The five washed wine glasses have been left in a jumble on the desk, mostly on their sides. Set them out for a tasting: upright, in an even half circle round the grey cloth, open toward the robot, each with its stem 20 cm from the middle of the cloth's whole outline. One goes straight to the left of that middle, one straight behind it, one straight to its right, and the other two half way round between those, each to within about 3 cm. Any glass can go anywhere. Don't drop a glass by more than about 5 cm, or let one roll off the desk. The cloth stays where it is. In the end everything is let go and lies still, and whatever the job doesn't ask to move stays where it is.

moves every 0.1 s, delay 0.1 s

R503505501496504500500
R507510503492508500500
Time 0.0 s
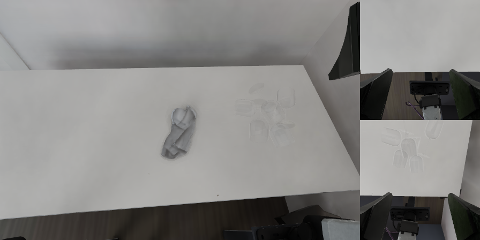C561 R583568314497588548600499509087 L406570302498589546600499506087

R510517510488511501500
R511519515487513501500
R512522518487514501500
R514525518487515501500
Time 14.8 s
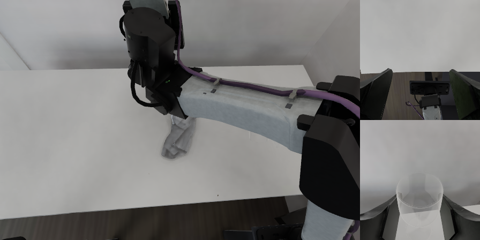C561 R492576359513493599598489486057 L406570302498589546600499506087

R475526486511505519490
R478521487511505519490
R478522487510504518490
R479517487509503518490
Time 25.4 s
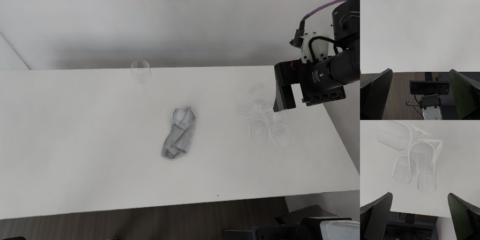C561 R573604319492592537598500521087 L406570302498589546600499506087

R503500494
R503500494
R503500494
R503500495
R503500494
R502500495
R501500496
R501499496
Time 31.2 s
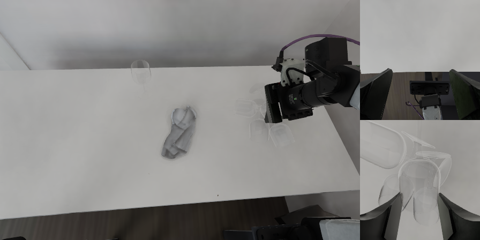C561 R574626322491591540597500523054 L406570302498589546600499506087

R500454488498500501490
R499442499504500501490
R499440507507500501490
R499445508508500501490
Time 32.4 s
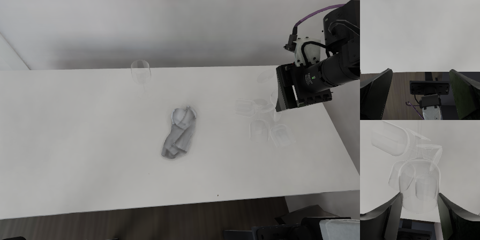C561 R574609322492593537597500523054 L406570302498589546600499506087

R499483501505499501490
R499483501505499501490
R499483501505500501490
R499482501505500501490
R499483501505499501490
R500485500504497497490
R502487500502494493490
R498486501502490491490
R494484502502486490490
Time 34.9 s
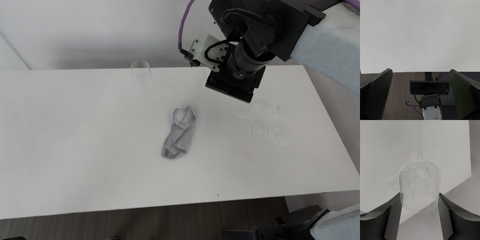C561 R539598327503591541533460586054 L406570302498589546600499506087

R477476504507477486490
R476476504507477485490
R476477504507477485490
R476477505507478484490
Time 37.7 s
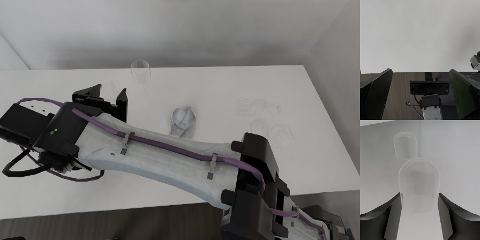C561 R462600320505555584401492511054 L406570302498589546600499506087

R494510500505498495490
R499510501504499496490
R500504501504500497490
R501504501503500497490
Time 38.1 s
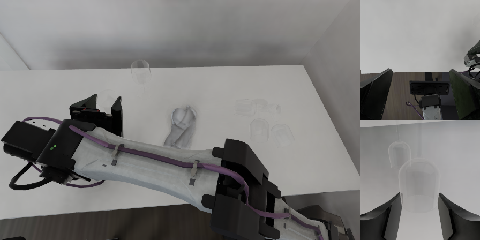C561 R459606319505553584400497508054 L406570302498589546600499506087

R501502501504500497490
R503503502503500497490
R503503502503500497490
R503501502503500498490
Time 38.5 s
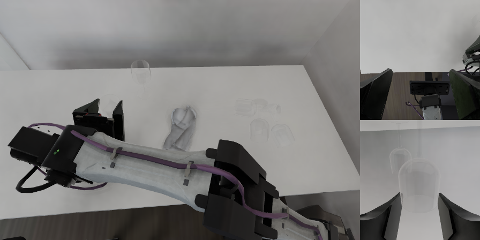C561 R459610319506553584400499508054 L406570302498589546600499506087

R503500502503500498490
R503500502503500498490
R502497502504500498490
R501496501502499499490
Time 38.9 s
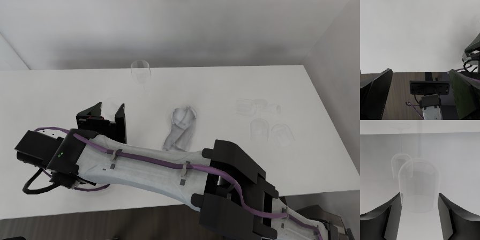C561 R460613319507554584400500508054 L406570302498589546600499506087

R501495501500499500490
R501494501
R501493501
R501493501
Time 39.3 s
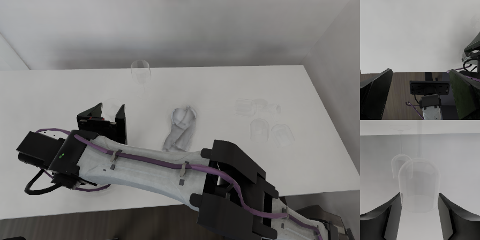C561 R460614319507553584400500508054 L406570302498589546600499506087

R501493501
R501493501
R501494501
R501494501
R502494500
R502494500
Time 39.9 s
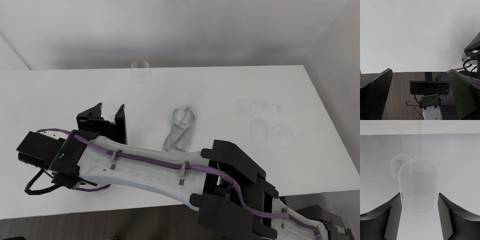C561 R459614319506553584400500507054 L406570302498589546600499506087

R502494500
R502494500
R502494500
R502494500
R502494500500500500534
R502494500500500500534
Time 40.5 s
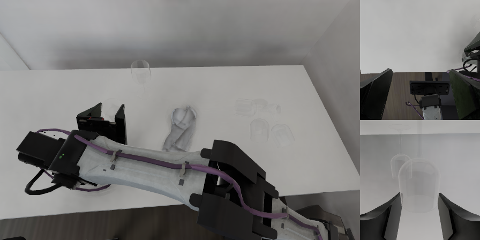C561 R459614319506553584400500507055 L406570302498589546600499506087

R502494500500500500530
R501493500
R501493501
R501493501
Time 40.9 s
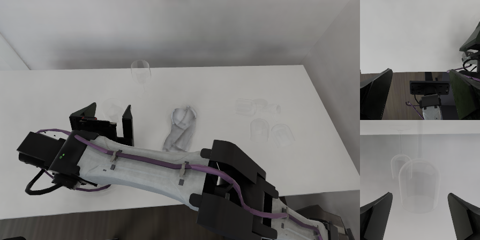C561 R459614319507553584400501507087 L406570302498589546600499506087

R501493501
R508482495500502500500
R515472489500503498500
R518463482501504496500
R518452476502504496500
R511449470502504501500
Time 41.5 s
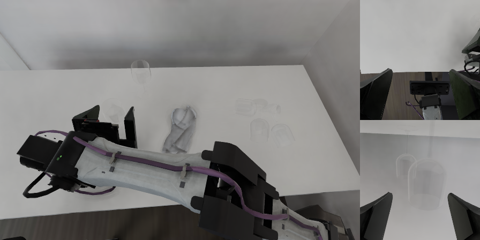C561 R462613316510555583401506508087 L406570302498589546600499506087

R508453467501504503500
R524463476497508506500
R540475485492511506500
R544488494490512504500
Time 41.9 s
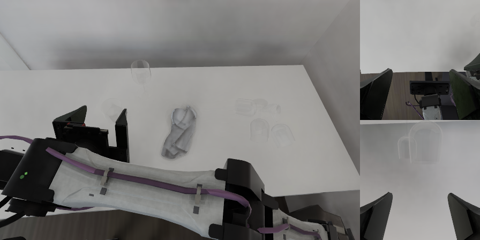C561 R462600307508556583400501510087 L406570302498589546600499506087

R548491501489513507500
R550495508488516510500
R548499511489515509500
R545500512488517512500
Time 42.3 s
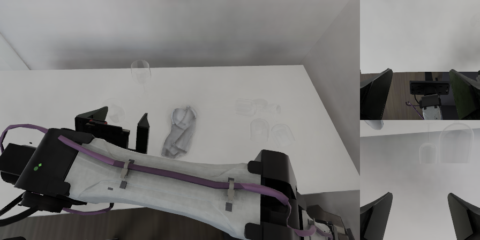C561 R475600306514565575402499520087 L406570302498589546600499506087

R544503510488517513500
R536502507490515513500
R537502508490517514500
R537503509489519516500
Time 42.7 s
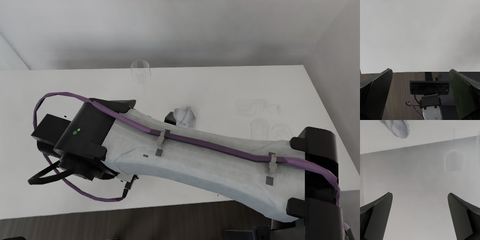C561 R488601309520573565406496534087 L406570302498589546600499506087

R530502507491516513500
R533502507490517513500
R535504505488519514500
R528503502490515512500
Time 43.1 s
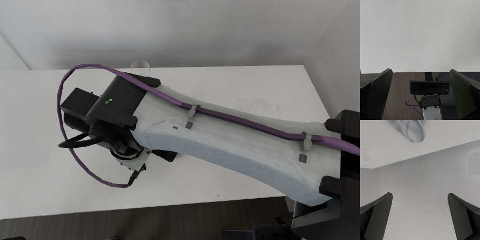C561 R498603312522581554413491548087 L406570302498589546600499506087

R531502504490517512500
R532502502490519513500
R538504503489522513500
R542503506489525513500
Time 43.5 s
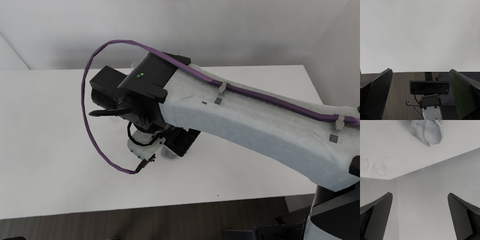C561 R508605315522588542422490562087 L406570302498589546600499506087

R541502505489525512500
R539503503489525512500
R538504500489525511500
R539503498489525510500
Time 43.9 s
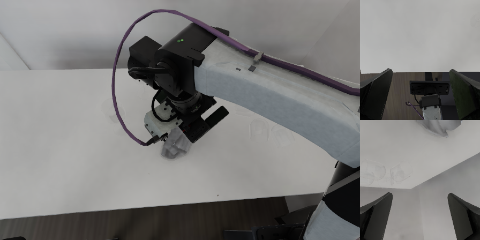C561 R520607320521593530440488579087 L406570302498589546600499506087

R537500498490526511500
R535498498490526511500
R533500499489526511500
R531503500489526510500
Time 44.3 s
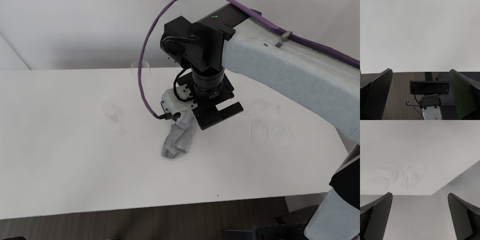C561 R531609323517597519462489592087 L406570302498589546600499506087

R530503501489526510500
R528504501489526511500
R528505501488526511500
R526507500488526510500
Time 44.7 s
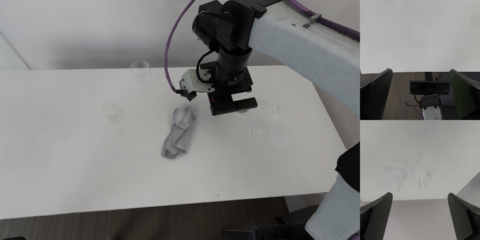C561 R542609327511599509486492599087 L406570302498589546600499506087

R516506498490519507500
R512506498491515506500
R511505499493513504500
R512504501494512504500
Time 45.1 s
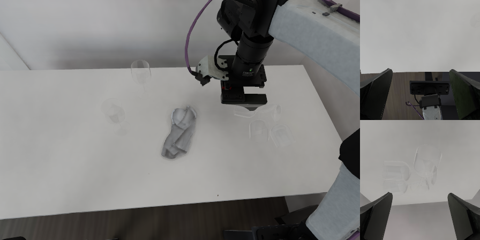C561 R549610329505600504503496600087 L406570302498589546600499506087

R513504501494512503500
R510504500494510503500
R507505499494509503500
R507505498493509503500
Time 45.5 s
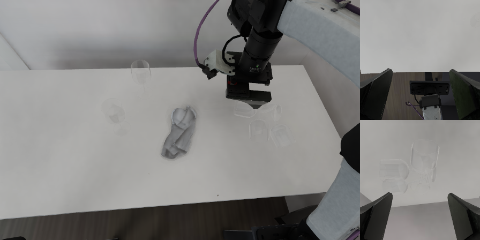C561 R553610331504600503511496599087 L406570302498589546600499506087

R507504498494509503500
R506505498494508503500
R504506498495506502500
R502506498495505502500
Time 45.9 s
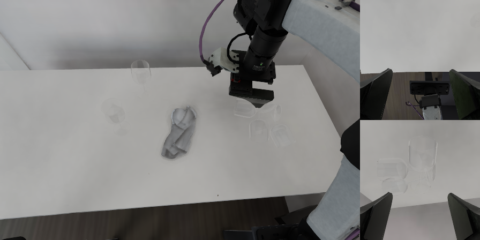C561 R555611332503600502515497599087 L406570302498589546600499506087

R500506497495505502500
R500506497495505502500
R500506497495505502500
R500506497495505502500
R500506497495505502500
R500504498496504501500
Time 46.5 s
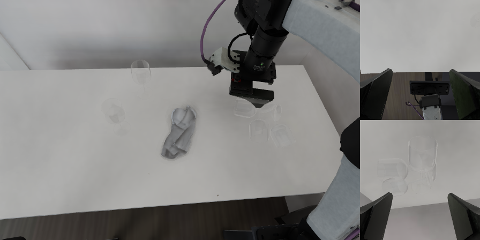C561 R555612332502600501517499599087 L406570302498589546600499506087

R500500497497502501500
R499498497
R500498497
R500498497
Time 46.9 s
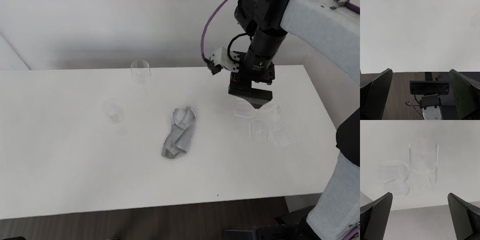C561 R555613332501600499519501598087 L406570302498589546600499506087

R501498497
R501498497
R501499497
R501498498
R501498498
R501498498
R497509509504500498500
R494519520509500496500
R493522524511500495500
R492534522509499495500
R490541519508498495500
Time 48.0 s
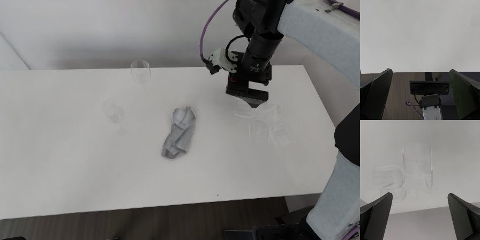C561 R555616335501600503521497598087 L406570302498589546600499506087

R489540516507498496500
R494542511505498497500
R497541506503498497500
R502537497500498496500
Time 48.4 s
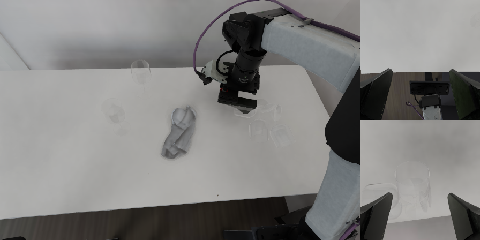C561 R553628337503600503520496598087 L406570302498589546600499506087

R505532492497498495500
R504523494498498496500
R502517498500498496500
R501511500502498497500
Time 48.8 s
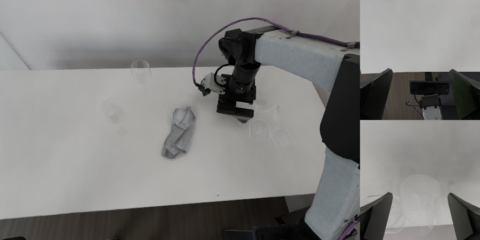C561 R554637334505600498520501598087 L406570302498589546600499506087

R501509501502498497500
R499505502502498499484
R497502503502499501484
R497501503502499501460
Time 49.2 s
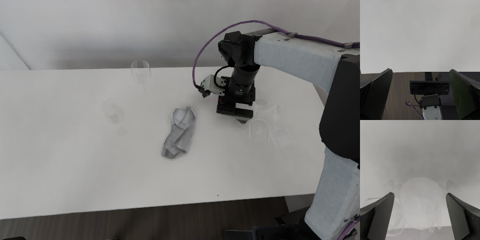C561 R554638333505600498520501598076 L406570302498589546600499506087

R497501503502499501460
R497501503502498500460
R496501503502498500460
R496501503502498500460
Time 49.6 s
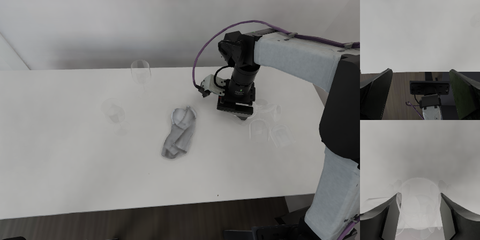C561 R554638333505600498520501598058 L406570302498589546600499506087

R497501503502498500460
R499489497500498500490
R501476491499498499490
R502466488498498499490
R503457487497498499490
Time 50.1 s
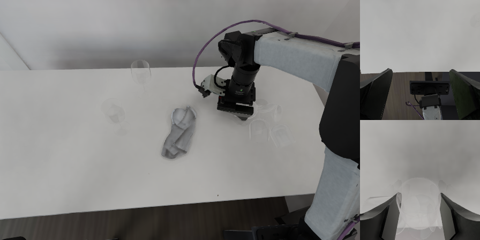C561 R554637333506600497520502598058 L406570302498589546600499506087

R501446494501498500490
R498439500505498501490
R497441503507498501490
R497448503506498501490
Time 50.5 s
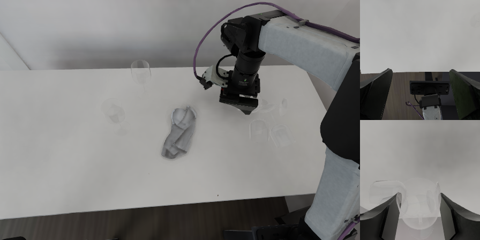C561 R554627334505600496520502598058 L406570302498589546600499506087

R500463498503498500490
R501475494
R502484492
R501486493
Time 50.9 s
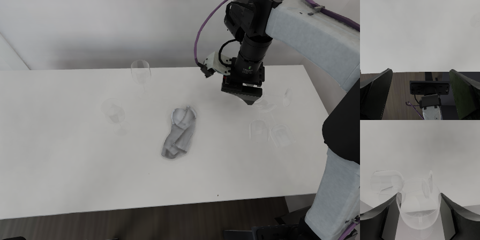C561 R553619335504600499520500598058 L406570302498589546600499506087

R500487496
R500487496503498500490
R500487497503498500490
R500487497503498500490
R500487497503498500490
R500487497503498500490
R500487497503498500490
R500487497503498500490
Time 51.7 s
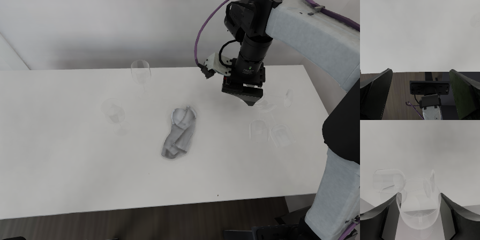C561 R553618335504600498520501598058 L406570302498589546600499506087

R501489497
R501494497
R501499497
R501501497
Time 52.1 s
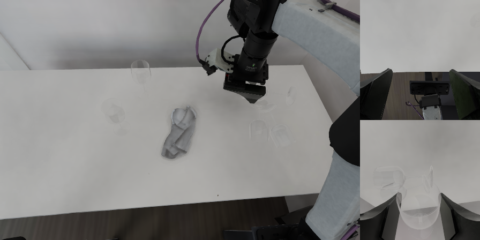C561 R553615335503600502520498598058 L406570302498589546600499506087

R501501497
R501501498
R501501498
R501501498
R501501498
R501501498
R500501498
R500501498
R491501505505501503490
R481502513512504508490
R471499517517506512490
R462494521521507516490
R457488526523508518490
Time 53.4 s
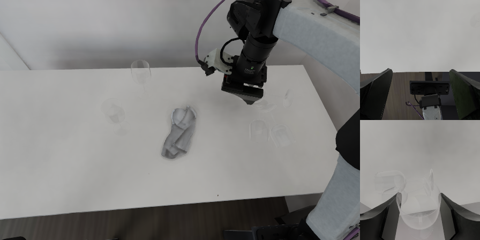C561 R551616335500600507523493597058 L406570302498589546600499506087

R455486528525510520490
R456485529525511521490
R456484530525512522490
R456481532525512524490
